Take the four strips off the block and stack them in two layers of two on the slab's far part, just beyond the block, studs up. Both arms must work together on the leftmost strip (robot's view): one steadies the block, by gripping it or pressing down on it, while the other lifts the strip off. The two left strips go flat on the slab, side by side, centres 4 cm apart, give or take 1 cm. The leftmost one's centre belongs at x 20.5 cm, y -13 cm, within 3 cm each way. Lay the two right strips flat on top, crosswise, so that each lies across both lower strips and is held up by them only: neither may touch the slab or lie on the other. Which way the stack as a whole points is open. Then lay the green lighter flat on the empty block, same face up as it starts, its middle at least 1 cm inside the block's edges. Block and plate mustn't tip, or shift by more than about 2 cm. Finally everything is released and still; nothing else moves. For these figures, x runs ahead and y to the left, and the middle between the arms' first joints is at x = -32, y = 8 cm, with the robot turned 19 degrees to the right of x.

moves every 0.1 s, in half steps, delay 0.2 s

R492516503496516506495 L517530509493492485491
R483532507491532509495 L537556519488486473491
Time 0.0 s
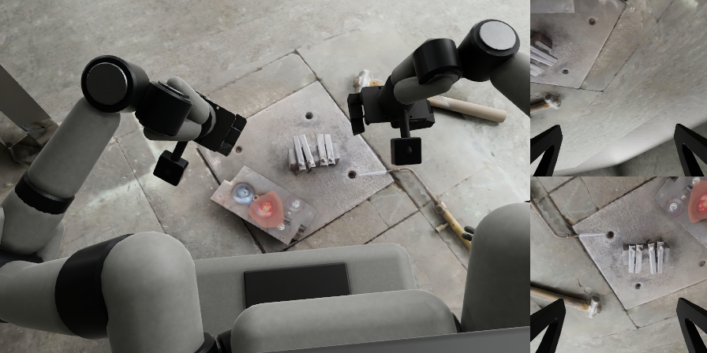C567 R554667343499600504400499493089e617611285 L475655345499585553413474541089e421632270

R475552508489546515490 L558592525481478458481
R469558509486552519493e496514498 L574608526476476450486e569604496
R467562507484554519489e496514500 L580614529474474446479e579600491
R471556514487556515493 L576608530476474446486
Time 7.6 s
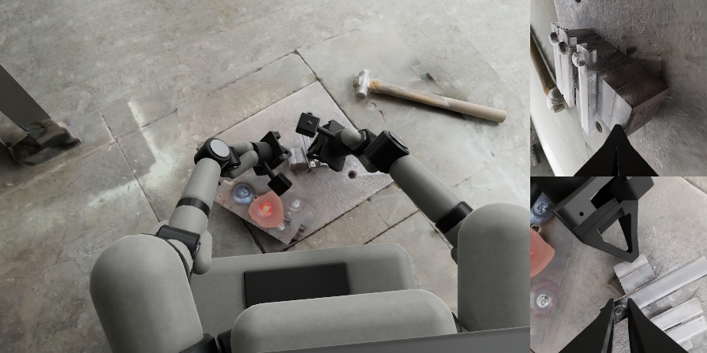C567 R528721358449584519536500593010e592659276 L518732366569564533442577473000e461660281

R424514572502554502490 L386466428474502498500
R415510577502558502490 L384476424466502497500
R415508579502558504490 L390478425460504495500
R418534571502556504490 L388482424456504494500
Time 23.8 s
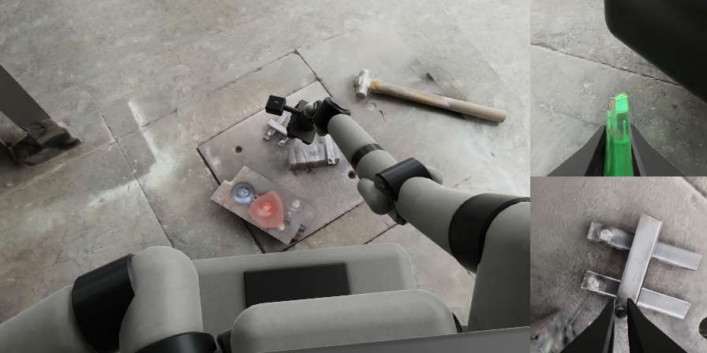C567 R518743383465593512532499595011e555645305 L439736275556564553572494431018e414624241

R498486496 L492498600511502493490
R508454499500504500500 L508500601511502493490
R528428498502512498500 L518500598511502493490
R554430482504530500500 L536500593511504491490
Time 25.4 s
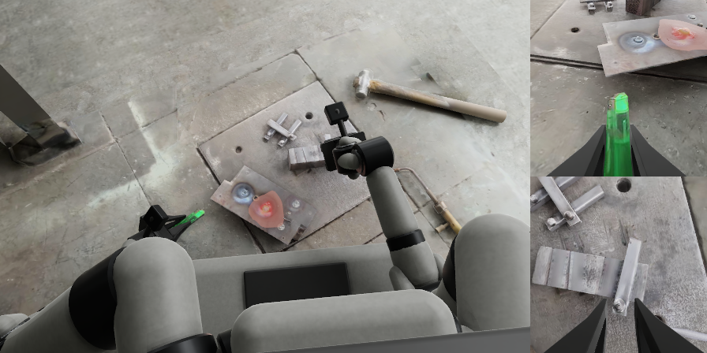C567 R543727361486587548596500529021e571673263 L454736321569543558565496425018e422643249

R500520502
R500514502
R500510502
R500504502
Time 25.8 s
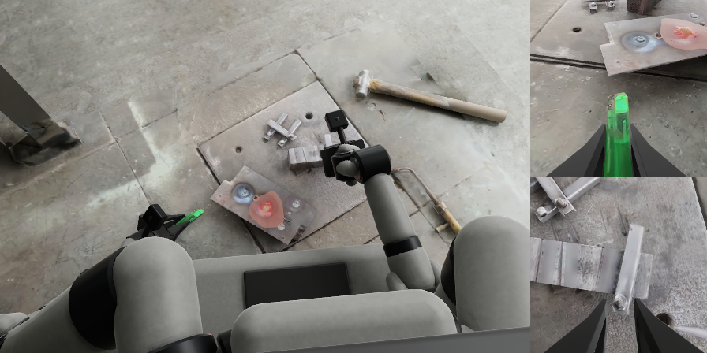C567 R543731361487587547596500528021e570674262 L454736322569543558565496424018e422643250

hold
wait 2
R498508504
R496516506
R498518504
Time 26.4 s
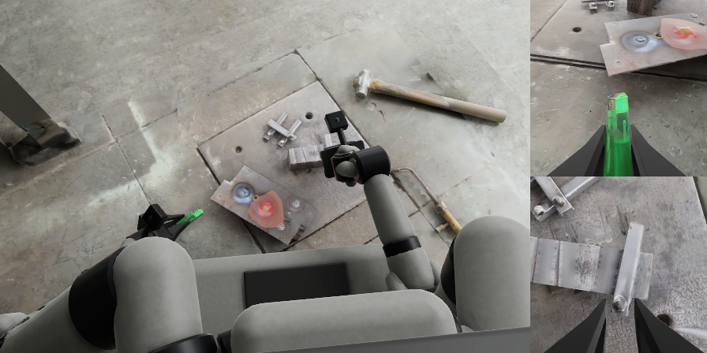C567 R543732361487587548596499528021e570674262 L454736322569544558565496424018e422643250

R498512502
R498506502502500502478
R500502502502500502478
R500504498498500500490
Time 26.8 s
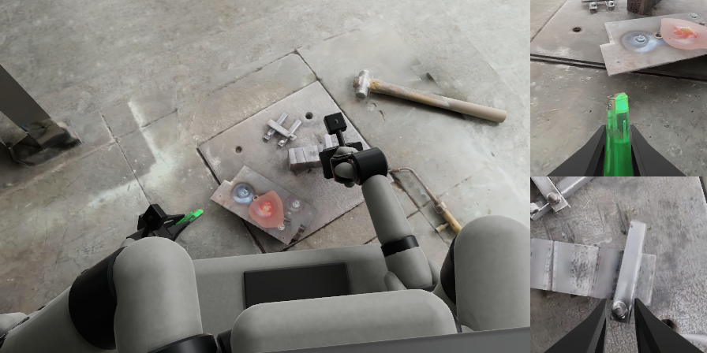C567 R543734362486586548596500528010e570674263 L454736322569544558565496424018e422643250

R500504496498500500491
R500502496500500500491
R500502496498500500491
R502494498
R500484498
R491462507500492500491
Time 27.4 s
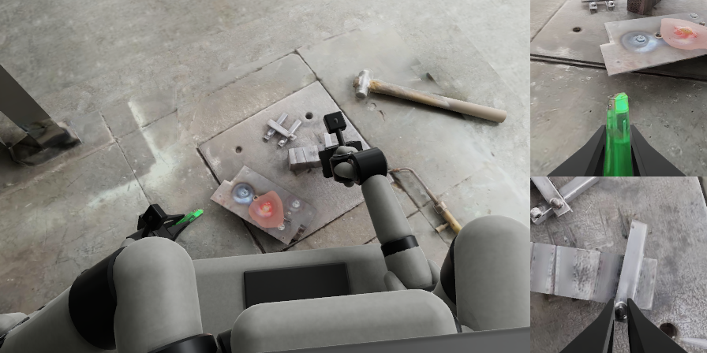C567 R543734362486587548596500528010e570674263 L454736322569544558565496424018e422643250

R484440519502484500491
R464454547502460500491
R448484566502442500491
R454498574502436498491
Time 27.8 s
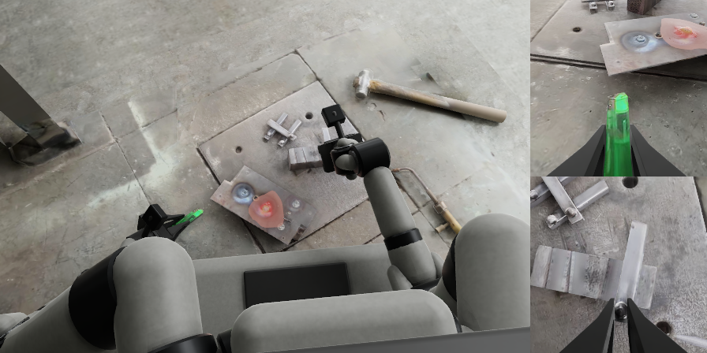C567 R538726366479587545591501541010e573670270 L454736322569544558565496424018e422643250

R461494579504438496491
R457496583504438496491
R451500580504438498491
R455528560504454500491
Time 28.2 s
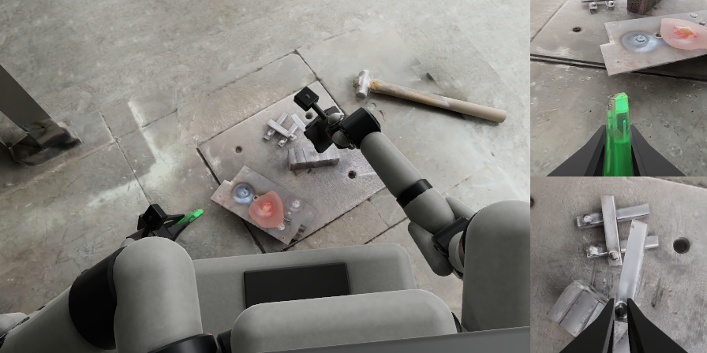C567 R528729379461587530563501578010e577656290 L454736322569544558565496424018e422643250

R456552541502470502491
R469548511498486504491
R476528496498494502491
R478510502
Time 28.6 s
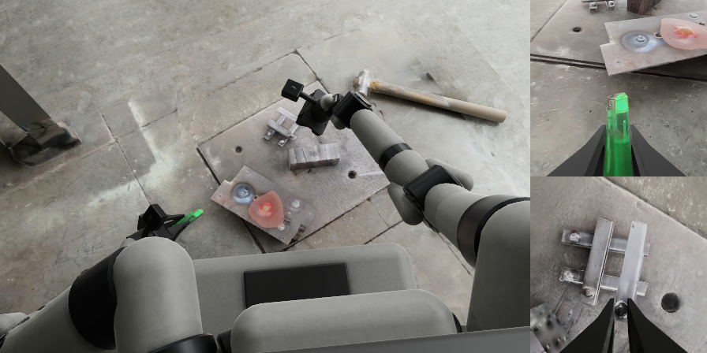C567 R524739387457588520543500590010e565646304 L454736322569544558565496424018e422643250

R485502507
R492498503
R496498502
R498498502
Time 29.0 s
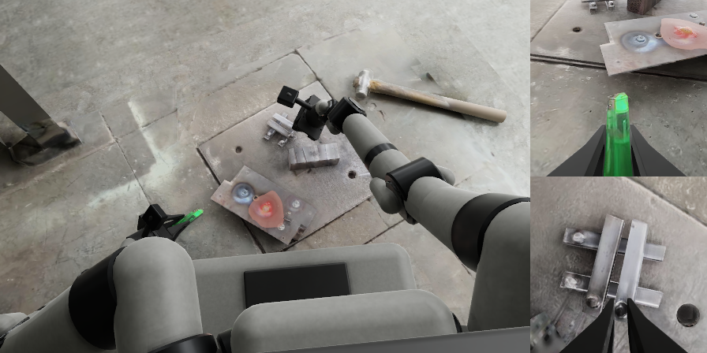C567 R521741387456587520542500591010e559645306 L454736322569544558565496424018e422643250

R496498502
R496496502
R496496502
hold
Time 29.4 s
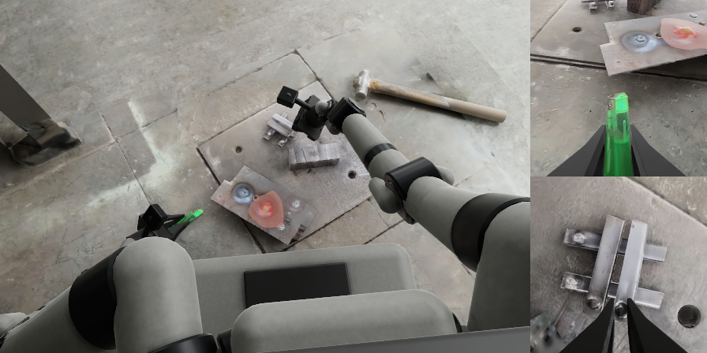C567 R521741387455587520542500591010e559645306 L454736322569544558565496424018e422643250

hold
hold
R508506503 L509480507
R510512503 L521458514
R504516496 L544432532500502500490
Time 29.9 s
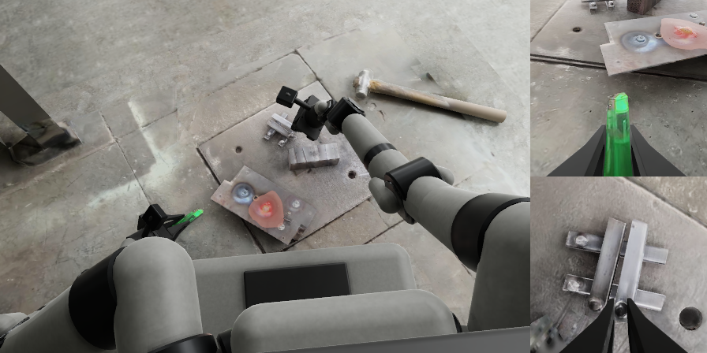C567 R521740388455587521541499591010e558645306 L455736321570544557565496424018e421641250

R489518487 L556422545502504502490
R485514487498498504514 L577442559504508500490
R491506493500500502513 L587470561502512500490
R494492498500500502510 L603490559502516498490
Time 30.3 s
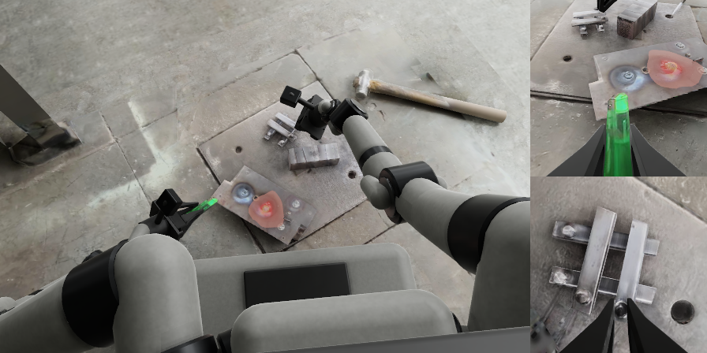C567 R523743388455587521541500591011e556646305 L466723329571544554562497421018e419635253

R500486498 L618490558502520494490
R519458512 L615490562502520494490
R530466506500504494500 L565492540502510498490
R529448508 L567490540502510498490
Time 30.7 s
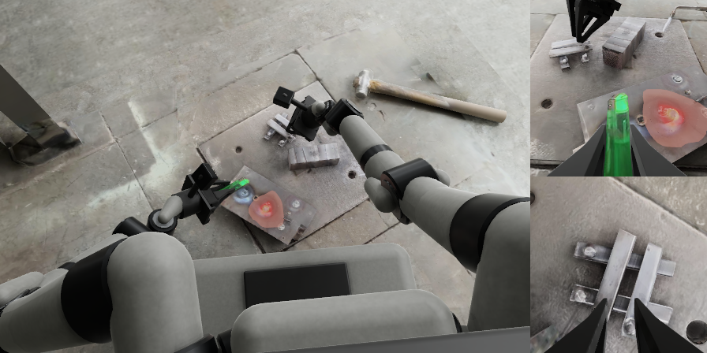C567 R518739386452586519540502591021e561644305 L487723340578544545552496415018e424640260

R558432499500506496500 L583500545500516500490
R589424493499510494500 L613490560502520496490e562550545
R633450493497516490500 L619482566504520494490e570548550
R648478486497516488500 L615488562502518494494
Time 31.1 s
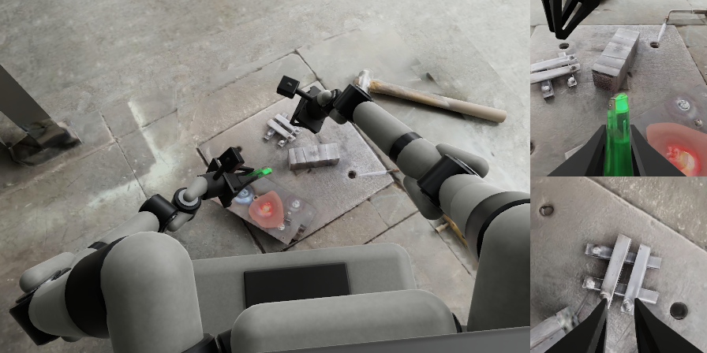C567 R524724386453586521543502590021e576640304 L502722350581544538544497410013e433647268

R641492476495516490500 L612498553500518496500
R633496471493516491500 L614490558502518496500
R500500500500500500500 L500500500500500500500
R500500500500500500500 L500500500500500500500
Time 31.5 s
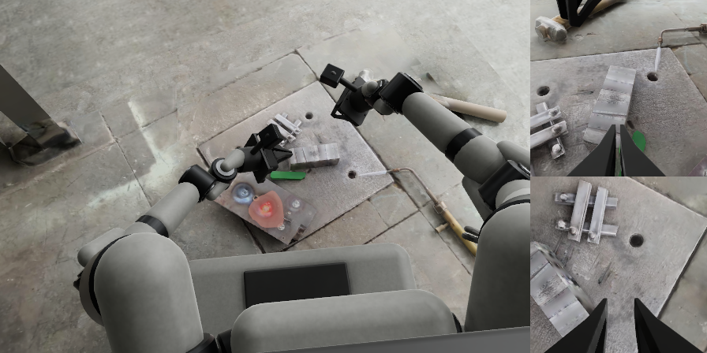C567 R551719384461589523552500586021e591635300 L522723361586543528532498405003e445653277

R482494495 L484528501496498506500
R513500493 L516510499
R523510494 L526484498502504494500
R510506495 L512494497
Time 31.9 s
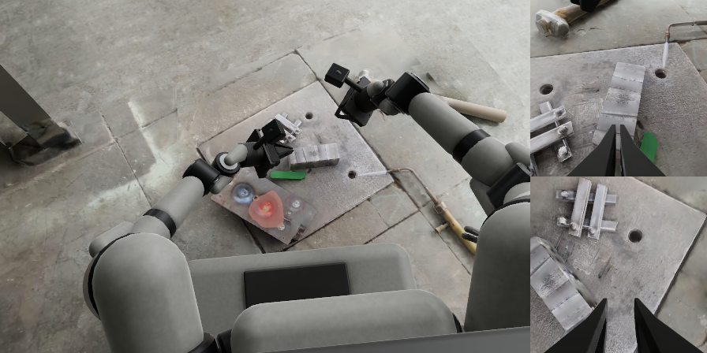C567 R549718384460588524551500586021e593635298 L520724362585544529534498406003e448653279

R504504496 L506500497
R506504499 L506498497
R504502498 L506498497
R504502498
